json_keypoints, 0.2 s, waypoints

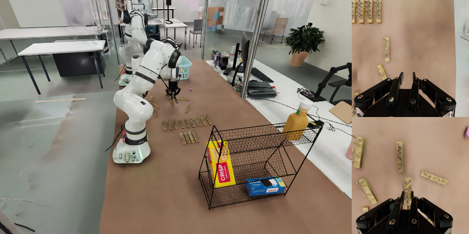R 328 44 57, 2 2 -100, 100 2 2, 22. L 50 13 83, 0 -17 -99, -100 1 0, 34. Camera 41 -1402 865, 17 81 -57, 98 -21 0
{"right": {"points": [325.2, 42.0, 177.2, 306.9, 43.4, 56.7, 349.1, 44.4, 57.7]}, "left": {"points": [49.6, 33.3, 201.3, 22.5, 13.3, 83.0, 76.8, 12.7, 83.1]}}

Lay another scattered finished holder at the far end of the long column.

{"right": {"points": [363.1, -21.5, 192.8, 352.6, -22.4, 72.9, 372.6, -21.7, 72.8]}, "left": {"points": [51.9, 29.1, 201.2, 25.2, 9.1, 82.9, 78.8, 8.6, 83.0]}}
